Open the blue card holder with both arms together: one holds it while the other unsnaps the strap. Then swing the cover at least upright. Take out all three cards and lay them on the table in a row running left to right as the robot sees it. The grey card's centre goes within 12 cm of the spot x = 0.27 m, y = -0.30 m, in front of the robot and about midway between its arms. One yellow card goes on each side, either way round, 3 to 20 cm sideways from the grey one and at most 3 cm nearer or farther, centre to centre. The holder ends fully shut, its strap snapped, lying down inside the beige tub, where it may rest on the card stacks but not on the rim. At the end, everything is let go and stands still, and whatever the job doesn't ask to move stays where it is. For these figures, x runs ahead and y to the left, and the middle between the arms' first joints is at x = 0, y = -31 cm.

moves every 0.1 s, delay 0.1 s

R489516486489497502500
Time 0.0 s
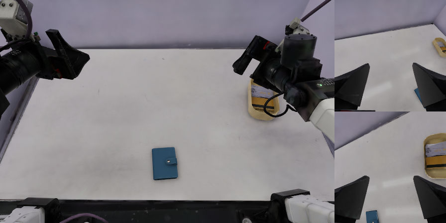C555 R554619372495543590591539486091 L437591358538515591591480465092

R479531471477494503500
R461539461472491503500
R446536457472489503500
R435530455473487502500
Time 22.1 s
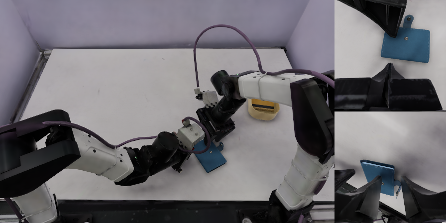C555 R532676345468595498584530545038 L513672333570547555562500421000

hold
hold
hold
hold
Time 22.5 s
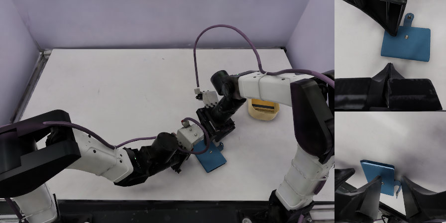C555 R532676345468595498584530545038 L513673333570546555562500421000

hold
L502506499499502502500
L505511499498503503500
L507511502498502503500
L510507505
L512500507
L511500507
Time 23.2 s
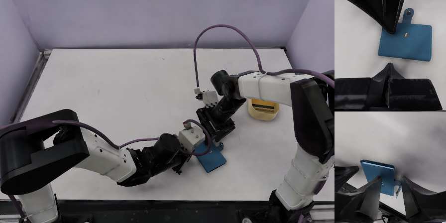C555 R532676345468595498584530545038 L515676333570548553561500421000

R495500500500501500500 L509499506
R490500500500503500500 L508499506500500501500
R488500498 L506499505
R487500497500501500500 L504499505
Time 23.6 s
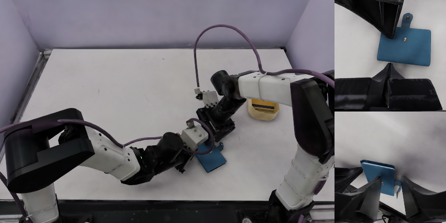C555 R531676345468595498585530544038 L516676334570548553561499420000

R486500495 L503499504
R488500494 L503499504
R490499495500500499500 L503499504
R492498495 L503499504
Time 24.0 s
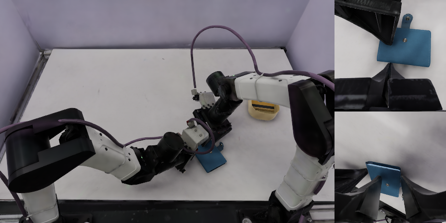C555 R528676344468595497584530544038 L517676334570548553561499420000

R492496494499500500500 L502499504
R491492493498499501500 L501499503
R488488490496499506500 L501499502
R484484489494498509500 L501499502
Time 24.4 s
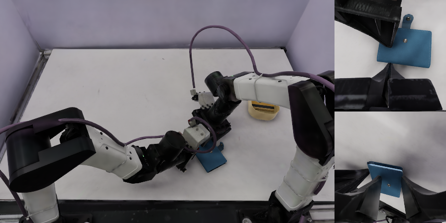C555 R528676344469595498585529545038 L517676334569549553561500421000

R479478489493499515500 L501499501
R475473489490499520500 L501499501
R471468489492502524500 L501499501
R468463490494503526500 L501499501
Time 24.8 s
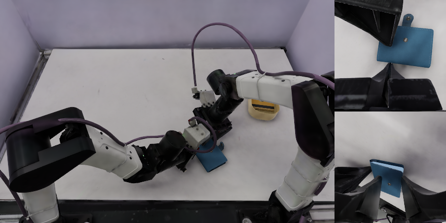C555 R528673344464593497584534543038 L517676334569549553561500421000

R467466489498504522500 L482495483500501501500
R468470488500506516500 L463492464499502503500
R471481485503507506500 L443488447498506505500
R473489484506508498500 L432484439498509506500
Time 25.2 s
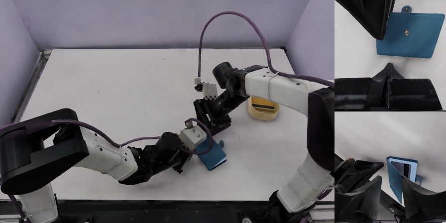C555 R521663343451587501580545540038 L509674328569551551560500420000

R469494482508507493506 L430483442498511506500
R467497483509507489506 L426489447497511507500
R463504483508506488515 L442489461499509503500
R462511482507505488511 L459488473501507499500
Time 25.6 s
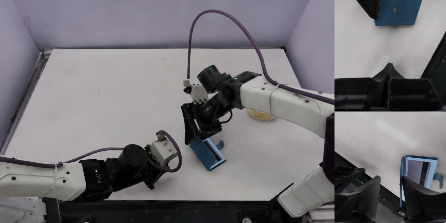C555 R511660335457590509583535543046 L491662315574548546553499415000

R463517485505503489514 L477499483500505500500
R463522488502502490507 L485512487499504504500
R467528493497500492507 L488520489498503506500
R469530496495499495500 L490520490498502506500
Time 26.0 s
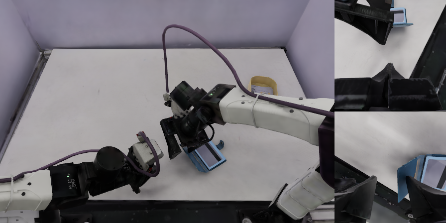C555 R502666327467594509585525546060 L488658312577544545551499414000

R481527498493502496500 L491518491499502505500
R489525498492506495500 L492516492499502504500
R495508497490524492500 L493513493499502503500
R497494497487540490500 L496506496
